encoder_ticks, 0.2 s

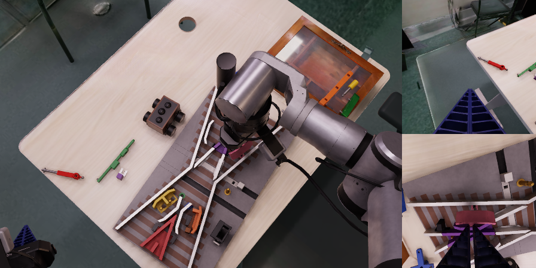R joints -47 -46 34 -75 -57 89 103, 408 -294 62, -10 -3 -99, -21 98 -1, 7. L joints -33 66 -65 -119 -11 51 1, 444 209 115, 81 -14 -57, -17 -99 0, 2. Camera 169 -56 1024, 29 -16 -94, -48 -88 0
1515,1524,2440,1196,1399,3065,3223,7,1670,2799,1310,696,1927,2634,2057,2

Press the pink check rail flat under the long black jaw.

1516,1531,2445,1206,1403,3057,3220,0,1670,2799,1310,696,1927,2634,2057,1
